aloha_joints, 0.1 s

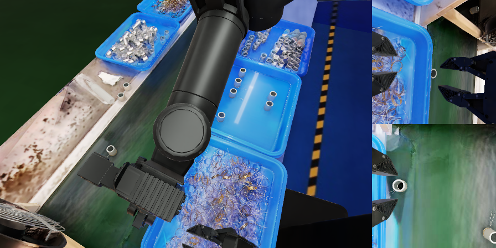R joints 100 -173 -71 -90 -156 -7 -67, 397 97 68, 18 3 -98, -8 -100 -5, 39. L joints 24 43 -43 -133 40 16 59, 274 131 47, 77 1 -64, 0 -100 -1, 27. Camera 282 142 596, 18 -49 -85, -94 -34 0
[0.427, 0.748, -0.751, -2.318, 0.690, 0.276, 1.029, 0.25, 1.748, -3.015, -1.247, -1.565, -2.725, -0.116, -1.172, 0.36]

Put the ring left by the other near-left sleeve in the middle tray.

[0.433, 0.743, -0.758, -2.306, 0.681, 0.264, 1.024, 0.16, 1.755, -3.033, -1.251, -1.536, -2.730, -0.108, -1.165, 0.37]
